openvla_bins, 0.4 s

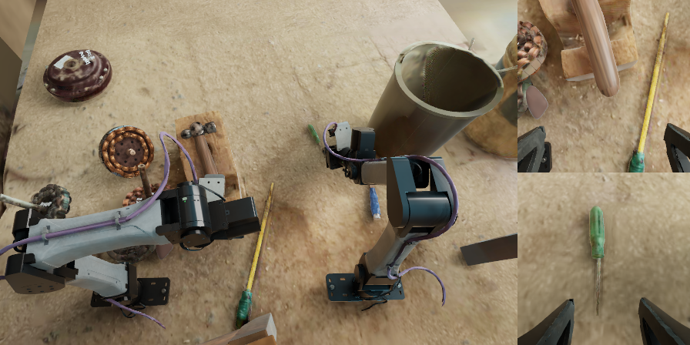R 239 -77 999, -23 -32 92, 96 -26 14, 48. L -103 104 692, -3 5 100, 100 1 3, 89. Camera 904, -1 -48 -88

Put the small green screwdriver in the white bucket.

128 128 128 129 127 128 136 128 128 128 128 128 128 255
